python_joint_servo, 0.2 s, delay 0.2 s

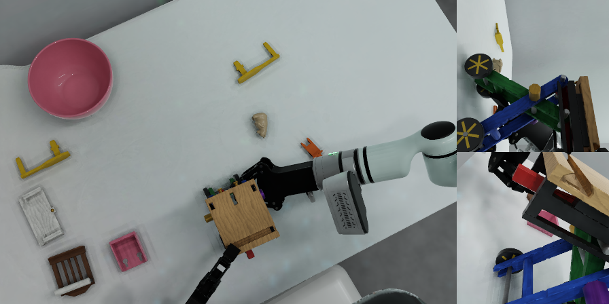R joints 16 105 -135 -40 151 51 186, 297 -53 44, 32 85 -43, 84 -5 54, 13. L joints -1 -116 144 28 6 79 -102, 206 13 127, 45 -90 0, -1 -1 100, 34. Camera 171 35 949, 21 -11 -97, -47 -88 0
right.servo_j([0.283, 1.828, -2.355, -0.694, 2.638, 0.897, 3.239])
right.gripper.move(0.013)
left.servo_j([-0.012, -2.016, 2.519, 0.490, 0.107, 1.387, -1.785])
left.gripper.move(0.034)

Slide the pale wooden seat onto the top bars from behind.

right.gripper.move(0.000)
left.servo_j([-0.052, -2.028, 2.503, 0.462, 0.095, 1.386, -1.805])
left.gripper.move(0.000)
